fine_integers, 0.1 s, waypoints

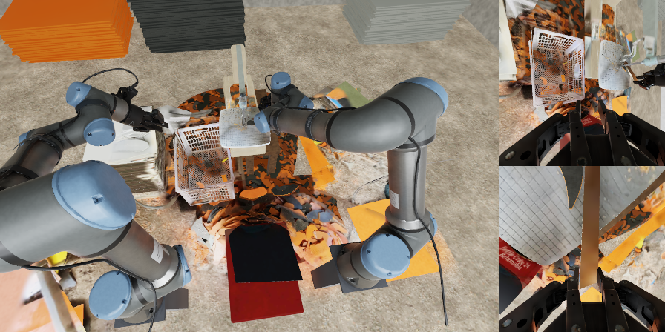R 631 -221 15, -1 -9 -100, 75 -66 5, 30. L 576 281 195, 22 -52 -83, 1 -85 53, 31. Camera -74 17 934, 50 -6 -86, -13 -99 0
63142,-22074,1482,27879,12643,-783,3044,57577,28140,19502,25692,934,2897,3067

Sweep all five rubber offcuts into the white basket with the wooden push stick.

59736,-21125,1482,27898,12557,-903,44,57641,28123,19572,25682,915,2915,3079
